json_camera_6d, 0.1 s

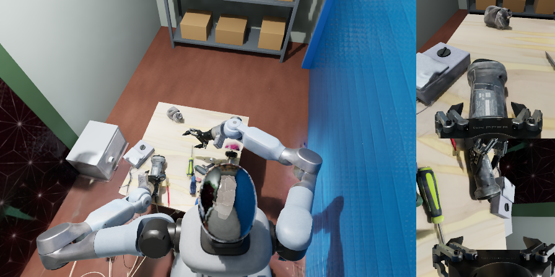R -108 15 1338, -78 20 60, -57 -62 -54, 103. L -286 181 1377, 6 -30 95, 100 2 -5, 85. Camera 1275, -2 -55 -83
{"right": {"position": [-0.108, 0.015, 1.338], "rotation": [-0.260, 0.763, -0.592, -0.572, -0.615, -0.542], "gripper": 0.103}, "left": {"position": [-0.286, 0.181, 1.377], "rotation": [0.007, -0.954, -0.299, 0.998, 0.024, -0.053], "gripper": 0.085}}

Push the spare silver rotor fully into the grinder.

{"right": {"position": [-0.108, 0.015, 1.338], "rotation": [-0.259, 0.764, -0.591, -0.572, -0.615, -0.543], "gripper": 0.103}, "left": {"position": [-0.285, 0.171, 1.351], "rotation": [0.013, -0.953, -0.303, 0.998, 0.031, -0.054], "gripper": 0.086}}
